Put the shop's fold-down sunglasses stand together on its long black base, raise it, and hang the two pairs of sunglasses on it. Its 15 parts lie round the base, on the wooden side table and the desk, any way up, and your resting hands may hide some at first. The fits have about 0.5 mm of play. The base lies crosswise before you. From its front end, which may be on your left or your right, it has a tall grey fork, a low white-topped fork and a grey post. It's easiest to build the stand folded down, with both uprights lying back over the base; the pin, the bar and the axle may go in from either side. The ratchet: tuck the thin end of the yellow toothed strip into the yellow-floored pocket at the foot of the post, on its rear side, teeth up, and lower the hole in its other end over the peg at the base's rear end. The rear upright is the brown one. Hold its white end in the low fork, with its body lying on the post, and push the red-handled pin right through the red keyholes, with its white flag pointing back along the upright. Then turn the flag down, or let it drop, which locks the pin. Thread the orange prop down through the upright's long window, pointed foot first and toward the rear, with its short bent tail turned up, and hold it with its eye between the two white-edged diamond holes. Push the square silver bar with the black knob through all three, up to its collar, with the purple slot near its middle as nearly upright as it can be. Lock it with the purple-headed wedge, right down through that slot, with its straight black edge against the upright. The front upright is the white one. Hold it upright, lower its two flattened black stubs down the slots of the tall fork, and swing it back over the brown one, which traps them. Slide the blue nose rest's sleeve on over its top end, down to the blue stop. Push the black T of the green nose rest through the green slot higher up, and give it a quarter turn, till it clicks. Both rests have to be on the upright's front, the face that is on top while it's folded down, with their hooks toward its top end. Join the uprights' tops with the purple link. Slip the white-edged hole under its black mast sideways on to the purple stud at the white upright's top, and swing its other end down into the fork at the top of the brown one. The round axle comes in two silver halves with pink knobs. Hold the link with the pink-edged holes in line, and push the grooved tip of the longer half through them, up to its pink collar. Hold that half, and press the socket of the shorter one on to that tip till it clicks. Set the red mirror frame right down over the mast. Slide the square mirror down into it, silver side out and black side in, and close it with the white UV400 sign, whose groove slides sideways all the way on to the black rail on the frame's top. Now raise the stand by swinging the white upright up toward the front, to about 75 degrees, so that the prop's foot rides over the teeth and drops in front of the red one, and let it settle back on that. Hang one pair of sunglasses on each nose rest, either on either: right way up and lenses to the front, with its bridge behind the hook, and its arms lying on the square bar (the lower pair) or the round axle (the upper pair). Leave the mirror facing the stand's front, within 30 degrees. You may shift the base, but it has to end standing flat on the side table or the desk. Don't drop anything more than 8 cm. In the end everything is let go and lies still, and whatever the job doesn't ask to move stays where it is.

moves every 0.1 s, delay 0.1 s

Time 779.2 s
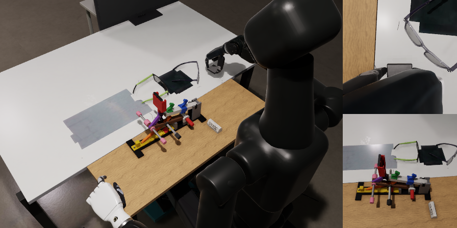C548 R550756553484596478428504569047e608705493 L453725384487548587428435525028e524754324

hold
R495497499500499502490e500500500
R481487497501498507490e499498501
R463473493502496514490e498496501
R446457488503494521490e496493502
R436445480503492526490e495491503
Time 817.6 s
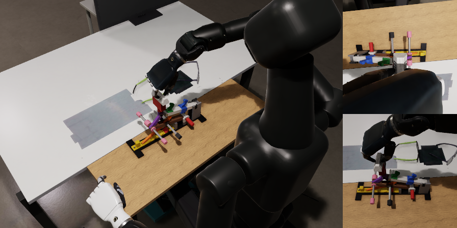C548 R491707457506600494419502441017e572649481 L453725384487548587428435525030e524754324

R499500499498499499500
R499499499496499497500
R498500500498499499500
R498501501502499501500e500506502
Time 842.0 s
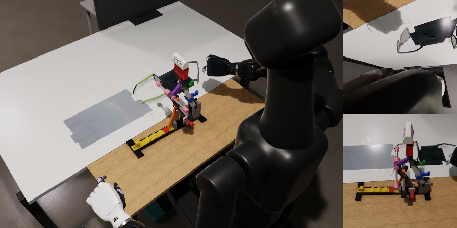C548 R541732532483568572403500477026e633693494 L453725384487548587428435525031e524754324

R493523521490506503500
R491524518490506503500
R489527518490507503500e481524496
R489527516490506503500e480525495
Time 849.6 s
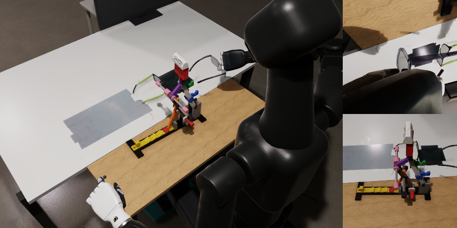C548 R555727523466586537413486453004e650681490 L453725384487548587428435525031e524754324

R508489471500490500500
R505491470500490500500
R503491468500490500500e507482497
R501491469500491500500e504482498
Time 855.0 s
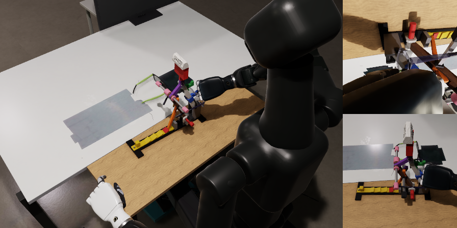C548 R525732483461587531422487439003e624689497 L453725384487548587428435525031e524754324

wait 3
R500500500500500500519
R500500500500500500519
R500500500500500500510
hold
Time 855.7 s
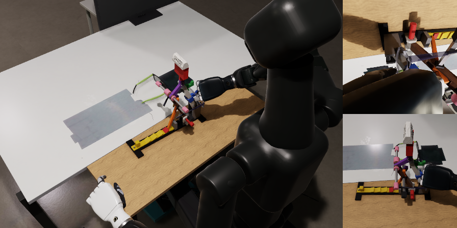C548 R525733483461587531422487439013e624689497 L453725384487548587428435525031e524754324

hold
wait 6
R504490498
R507480495
R508474494
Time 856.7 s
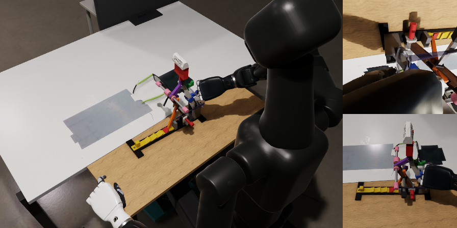C548 R526730482461587531422487439013e625687497 L453725384487548587428435525031e524754324

R508473495
R516479506
R523484517
R527491529501503500507
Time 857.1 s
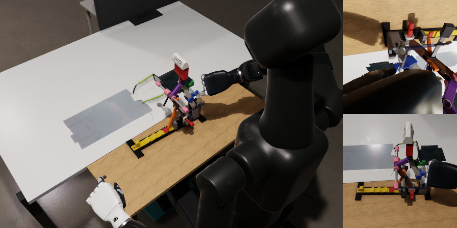C548 R533722484460587531423487438014e632681496 L453725384487548587428435525031e524754324

R527495533501504500507
R526498534501503500505
R515504536501503500500
R503509539501504500500
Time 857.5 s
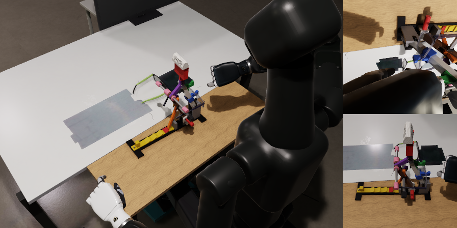C548 R539721497461586533421487440017e639678495 L453725384487548587428435525031e524754324

R496511535500503500500
R488512530500502500500
R482513528
R478513526501501500500
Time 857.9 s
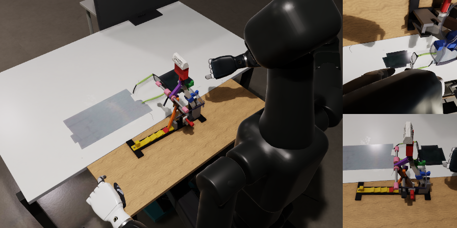C548 R535726510462586535419487442017e635680496 L453725384487548587428435525031e524754324

R477512526501502500500e471502506
R476511526e469500506
R476509528501501501500
R472510523501502501500
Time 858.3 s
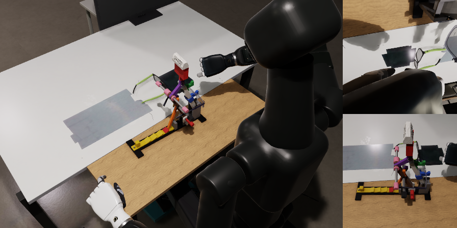C548 R527731522462585537418488445017e625683497 L453725384487548587428435525032e524754324

R470516517
R468518512501500500500
R467519506501501501500
R465520500e461509497
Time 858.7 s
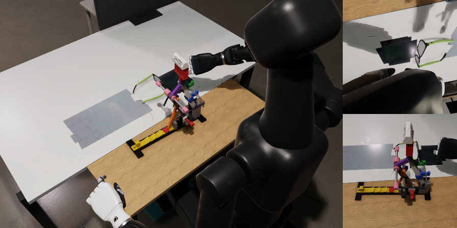C548 R518737527463584539416489446017e613687497 L453725384487548587428435525032e524754324

R464521497500500501500e460509495
R465521496
R466517495501501501500
R471516495
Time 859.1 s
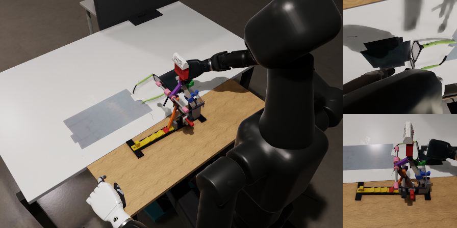C548 R506745527464584540416489447017e600691495 L453725384487548587428435525032e524754324

R476514495
R483514495
R487512496
R490510496
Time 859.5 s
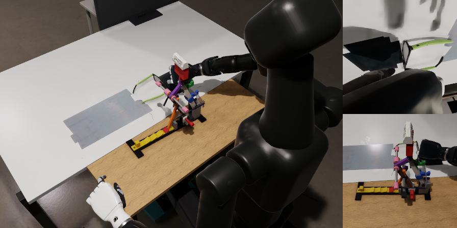C548 R498750527463584541415488448017e591696492 L453725384487548587428435525032e524754324

R491508496
R493507496
R494507497
R494507497
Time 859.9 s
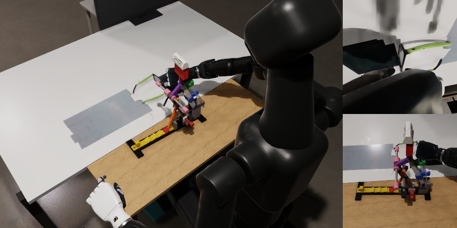C548 R496752526463584541416488448017e588698490 L453725384487548587428435525032e524754324

R494507497
R495506497
R498503498
hold
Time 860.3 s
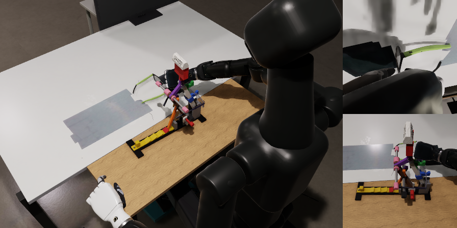C548 R494753525463584541416488448017e586699489 L453725384487548587428435525032e524754324

hold
hold
R498507501
R497512502
R496514501
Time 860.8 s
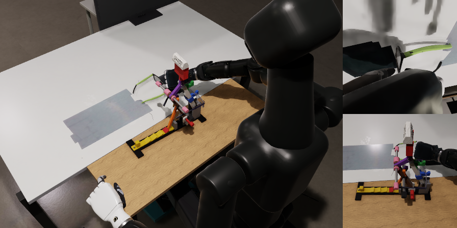C548 R494756527463583541416488448017e583701487 L453725384487548587428435525032e524754324

R496511499
R496508500
R497507500
R497508500
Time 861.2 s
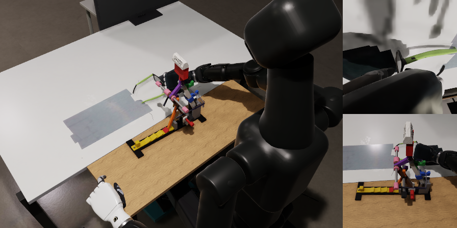C548 R493758527463584541416488448017e580703485 L453725384487548587428435525032e524754324

R497508500
R497509500
R497506499
R497503498
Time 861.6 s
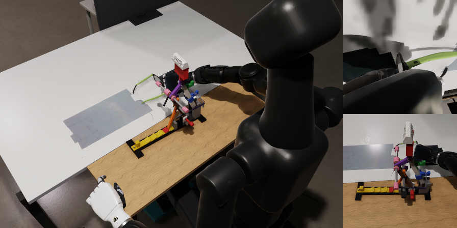C548 R492761528463584541416488448017e576705482 L453725384487548587428435525032e524754324

R498501499
hold
hold
hold
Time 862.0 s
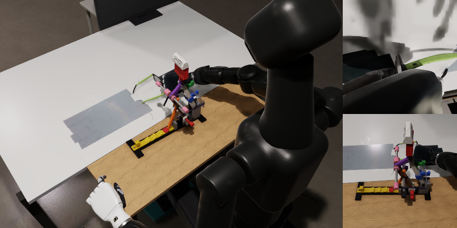C548 R492761528463584541416488448017e575706481 L453725384487548587428435525032e524754324

R500500499500500500480
R500500500500500500480
hold
hold
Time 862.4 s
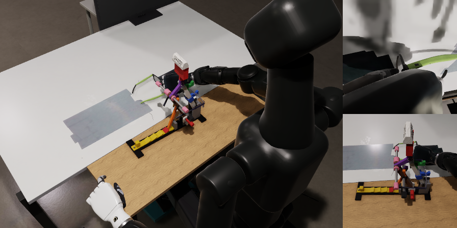C548 R492761528463584541416488448004e575706481 L453725384487548587428435525032e524754324

hold
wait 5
R502488503
R505477507500501501500
R508469512
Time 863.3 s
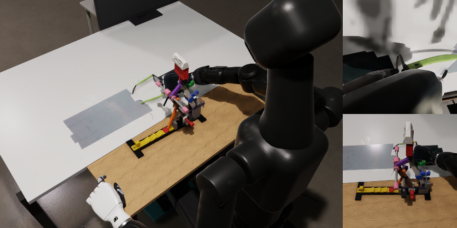C548 R492760526464585539416489447004e578704483 L453725384487548587428435525032e524754324

R510466516
R506477512
R503488507
R500495503
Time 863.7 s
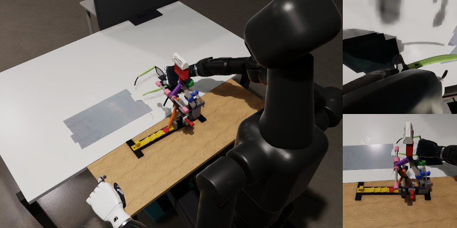C548 R495751531463584541416489448004e583698488 L453725384487548587428435525032e524754324

R500498501
hold
hold
R514488507499500500500
R528477514
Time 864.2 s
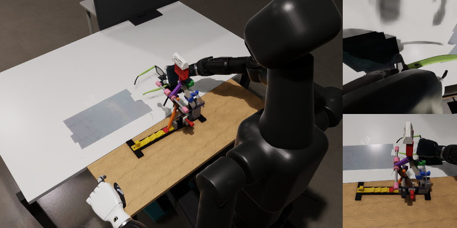C548 R495751529463584539416488447004e586696490 L453725384487548587428435525032e524754324

R539468523499500500500
R543465528
R542465524500500500500
R540465518e534464511
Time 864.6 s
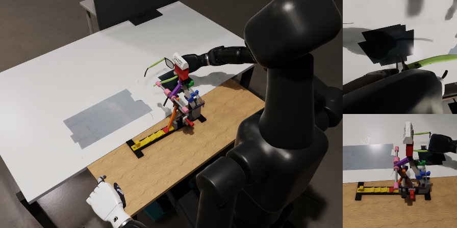C548 R510740537464585538416488447004e599688495 L453725384487548587428435525032e524754324

R541465512500500500500e536461509
R543465509
R543464502501500500500
R543465497500500500500
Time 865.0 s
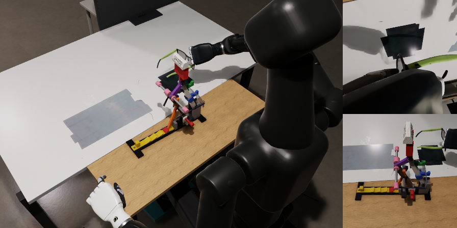C548 R524729537463586536417487445004e613676498 L453725384487548587428435525032e524754324

R543467492499500500500
R543467490e541463493
R538472487500500500500e536464491
R532472486501499500500
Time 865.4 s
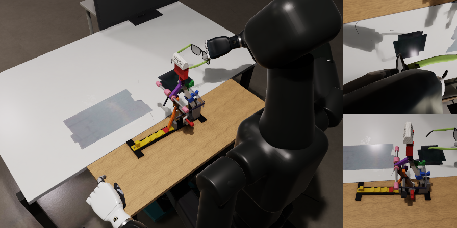C548 R540719532464587533417487445004e629665496 L453725384487548587428435525032e524754324

R524476487
R522482483
R522486477500500500500
R519487478e522482488
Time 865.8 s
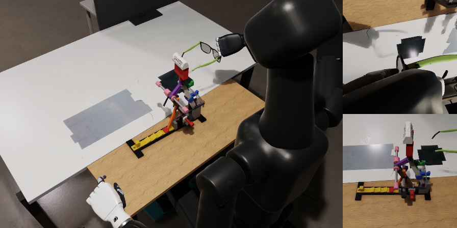C548 R548713524463587532419487443004e639658492 L453725384487548587428435525032e524754324

R518488477500500501500e521483488
R517488472500499500500
R514489474
R510490473
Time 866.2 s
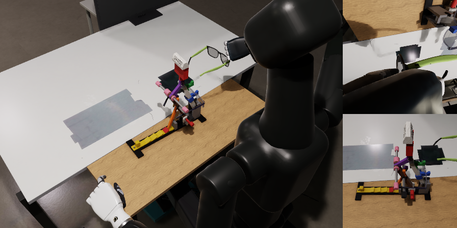C548 R554710513463588530419486443004e647653488 L453725384487548587428435525032e524754324

R508492468
R505493471499499501500
R493495475
R480496477
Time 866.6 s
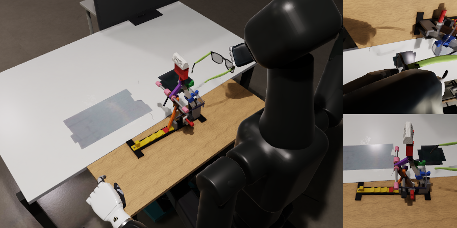C548 R556708503464588530418486444004e651652486 L453725384487548587428435525032e524754324

R481497480
R481498481
R479499485
R476499483
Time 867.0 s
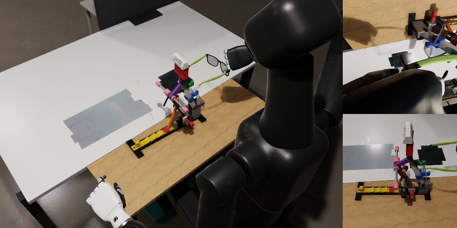C548 R547707496463588530418485444004e645651489 L453725384487548587428435525032e524754324

R478499483
R483499486
R490499491
R491499493
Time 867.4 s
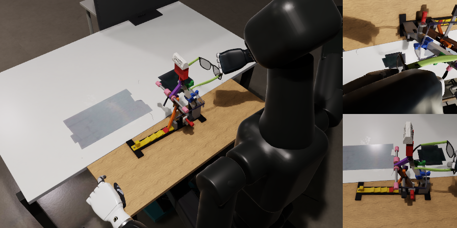C548 R542707492463588530419485443004e639651491 L453725384487548587428435525032e524754324

R492499494
R491499494
R492499494
R492499495
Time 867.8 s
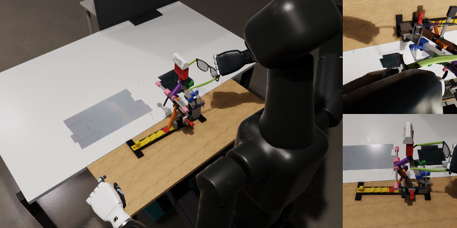C548 R539707490463588530419485443004e636652492 L453725384487548587428435525032e524754324

R493499494e494507504
R493499494e495508504
R496501496
R499503498
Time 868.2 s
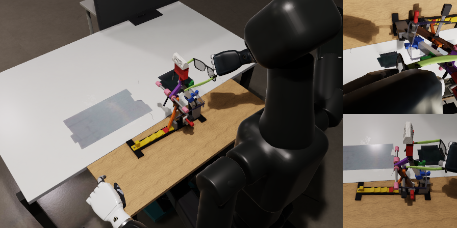C548 R537707488463588530419485443004e634653493 L453725384487548587428435525032e524754324

hold
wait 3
R494501494501500500500
R489502490503501501500
R483502484
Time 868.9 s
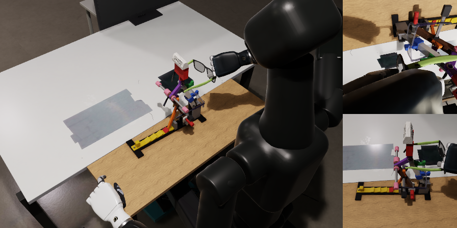C548 R535707487463587533418486445004e631654494 L453725384487548587428435525032e524754324

R481502482e479514507
R480501483e479517507
R480503483
R480505483
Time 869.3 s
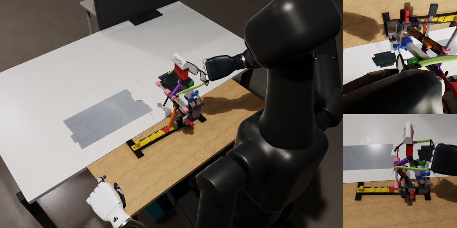C548 R528708482463587533418486445004e623658496 L453725384487548587428435525032e524754324

R479503485
R485508489499499501500e484525505
R491512493e493532505
R498515496
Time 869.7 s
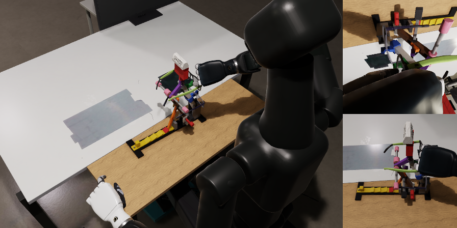C548 R522708477460586532419484443004e617663497 L453725384487548587428435525032e524754324

R500515498498500500500
R499510499e502523502
R499511500e503526502
R501510500
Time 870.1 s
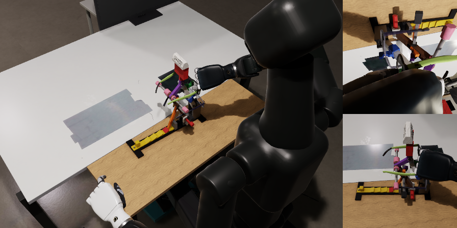C548 R522713477460586531419483443004e617672498 L453725384487548587428435525032e524754324

R501509500
R500507501e503520500
R499507500500500501500e503524500
R500511499
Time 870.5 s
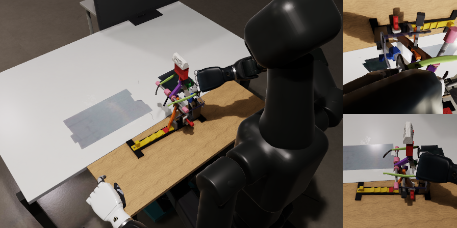C548 R522715477459586531420483443004e617677498 L453725384487548587428435525032e524754324

R501509499
R500504500
hold
hold
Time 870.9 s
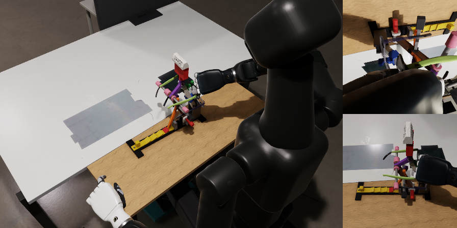C548 R522717476460586531419482443004e618680498 L453725384487548587428435525032e524754324

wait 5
R500500500500500500519
R500500500499500500519
R500500500499500500509
hold
hold
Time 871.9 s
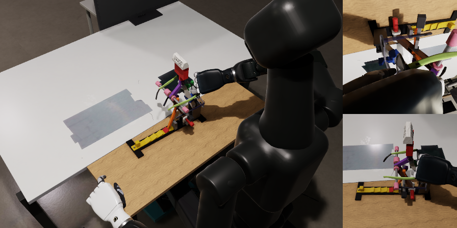C548 R522717477460586531419482444013e618680498 L453725384487548587428435525032e524754324

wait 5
R503492496
R505483492
R506477491
R506475492e503498500
